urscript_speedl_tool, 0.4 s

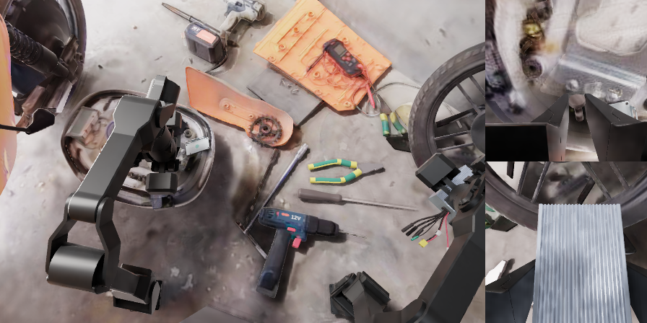R 441 670 174, 41 84 36, 66 0 -75, 60. L -171 738 265, 0 100 0, 0 0 100, 11. Camera 853, -1 94 34, 100 1 0

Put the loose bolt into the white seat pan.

speedl(in_tool([0.000, 0.000, 0.000, 0.00, 0.00, 0.00]), a=5) # right
rq_move(198) # right
speedl(in_tool([-0.002, -0.001, 0.024, 0.00, 0.00, 0.00]), a=5) # left
rq_move(255) # left
